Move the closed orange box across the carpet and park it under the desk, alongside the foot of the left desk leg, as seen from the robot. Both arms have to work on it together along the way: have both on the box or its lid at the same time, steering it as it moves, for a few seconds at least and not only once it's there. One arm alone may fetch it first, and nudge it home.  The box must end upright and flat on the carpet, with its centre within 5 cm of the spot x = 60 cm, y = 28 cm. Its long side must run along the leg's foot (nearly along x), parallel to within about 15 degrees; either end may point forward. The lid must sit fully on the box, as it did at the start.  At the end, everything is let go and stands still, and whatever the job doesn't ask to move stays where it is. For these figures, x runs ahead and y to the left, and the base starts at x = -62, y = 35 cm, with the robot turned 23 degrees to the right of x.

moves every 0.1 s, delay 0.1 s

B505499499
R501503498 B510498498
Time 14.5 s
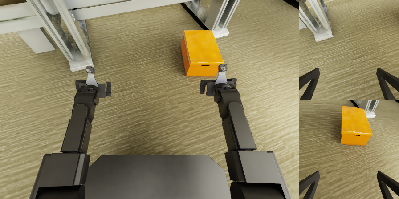C560 R578632351513554583599484495099e580608234 L437632350489553584599515503099e433608233

R501503498 B514496497
R501503499 B518495497
R501502499 B520494497
R501502498 B520494496
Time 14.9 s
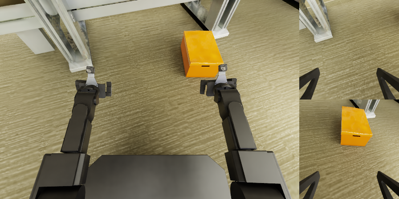C560 R578632351513554583599484495099e580608234 L437632350489553584599515503099e433608233

R500502499 B520494496
B520494496
B520494496
B520494497
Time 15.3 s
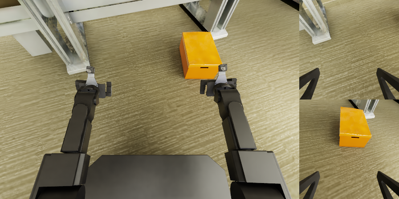C560 R578632351513554583599484495099e580608234 L437632350489553584599515503099e433608233

B520494496
B520494496
B520494496
B520494496
